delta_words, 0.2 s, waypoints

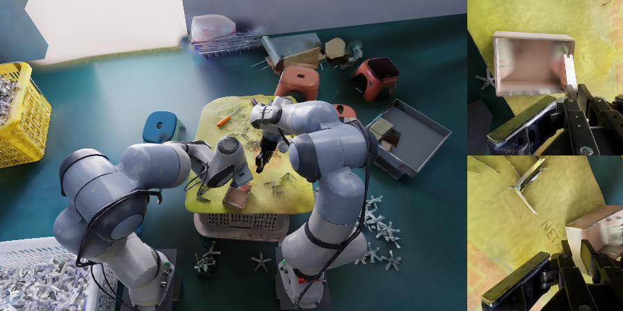R 119 1093 595, -26 81 -52, -52 -57 -64, 18. L 29 1047 529, 13 98 16, 30 -19 93, 10. Camera 1188, 0 85 52, 100 0 0

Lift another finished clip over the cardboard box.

R right 13 down 9 near 18 tipaway 19 ccw 21 tipright 3 open 1 L left 42 up 12 near 25 tipnear 4 ccw 4 tipright 2 close 3
